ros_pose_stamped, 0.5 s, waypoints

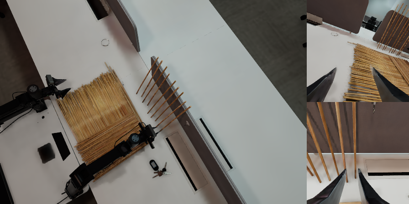R 604 -233 122, 93 0 -38, 0 -100 1, 27. L 240 306 116, 97 1 -26, 9 -94 32, 88. Camera 542 -332 1303, 11 22 -97, 87 -49 -1
right_pose: {position: {x: 0.6035, y: -0.2329, z: 0.1218}, orientation: {x: 0.830, y: 0.004, z: 0.558, w: 0.003}}
right_gripper: {position: 0.0273}
left_pose: {position: {x: 0.2404, y: 0.3062, z: 0.1164}, orientation: {x: 0.781, y: 0.133, z: 0.602, w: 0.099}}
left_gripper: {position: 0.0878}

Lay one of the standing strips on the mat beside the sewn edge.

right_pose: {position: {x: 0.6585, y: -0.2390, z: 0.1021}, orientation: {x: 0.829, y: 0.004, z: 0.559, w: 0.001}}
right_gripper: {position: 0.0263}
left_pose: {position: {x: 0.2404, y: 0.3063, z: 0.1164}, orientation: {x: 0.781, y: 0.134, z: 0.602, w: 0.099}}
